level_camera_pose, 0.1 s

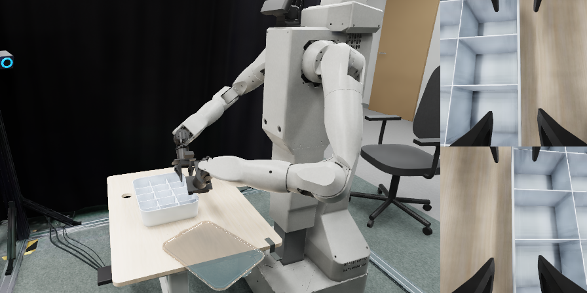R -157 633 1294, 16 76 -63, -93 -10 -36, 41. L -111 634 1174, -31 77 56, 92 10 37, 41. Camera 714, 0 34 94, 100 0 0
R461658574516576437407490464041 L472658543469577556592510537041

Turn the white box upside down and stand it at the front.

R461660573516576437407490464041 L472661544469576557592511537041
